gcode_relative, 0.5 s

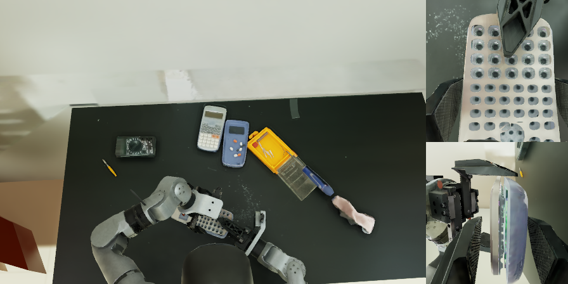R 216 -19 93, 59 81 -1, -1 0 -100, 38. L 226 8 92, -23 -51 -83, -92 39 2, 76. Camera 12 22 1060, 41 -3 -91, -3 -100 2

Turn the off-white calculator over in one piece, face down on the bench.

T1 G91 G1 X-0.2 Y-1.0 Z-2.5 A-0.6 B0.3 C0.1 S0.0
T2 G91 G1 X-0.5 Y-0.1 Z0.5 A0.0 B0.3 C-0.3 S34.6
